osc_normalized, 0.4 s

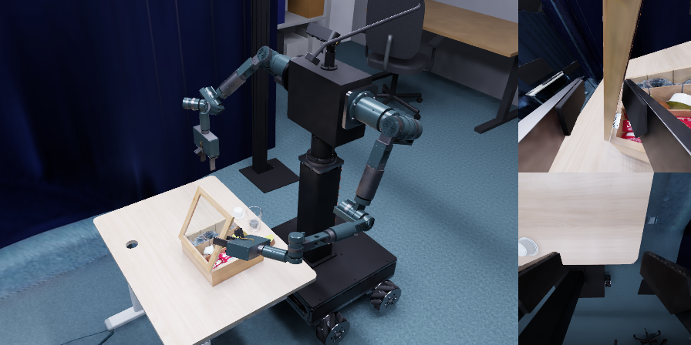R 424 -276 158, 0 0 -100, -1 -100 0, 79. L 649 230 198, 46 -87 -14, -82 -36 -45, 39. Camera 1211 1300 1300, -46 -68 -56, -83 56 0

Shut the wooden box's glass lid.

[0.000, 0.000, 0.000, 0.000, 0.000, 0.000, -1.00, -0.134, -0.003, -0.061, 0.178, -0.258, -0.068, 0.03]
